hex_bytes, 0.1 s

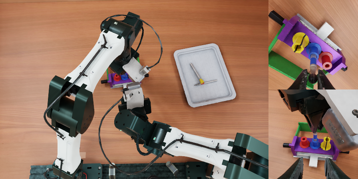R -29 745 250, -23 40 89, 97 1 25, 24. L -51 778 348, 0 100 -1, -69 -1 -72, 10. Camera 892, -2 95 33, 100 2 0

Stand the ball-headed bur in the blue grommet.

800800800800800800BBE7F07FF8007F57ED7FCB0B
